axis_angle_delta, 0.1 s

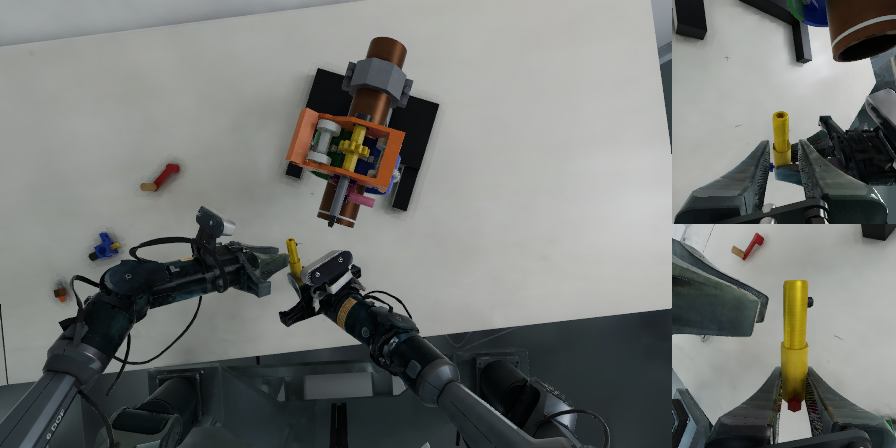R 219 62 71, 35 66 -66, 37 -75 -55, 20. L 258 92 120, 11 -74 -66, -35 -66 67, 28. Camera 296 -17 696, 2 1 -100, -5 -100 -1

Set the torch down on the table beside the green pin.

right position: 0.0 0.0 0.0; rotation: -0.48 0.67 -0.57 0.1; gripper: 0.0
left position: -0.1 0.2 -0.1; rotation: 0.96 -0.27 0.08 0.5; gripper: 2.8
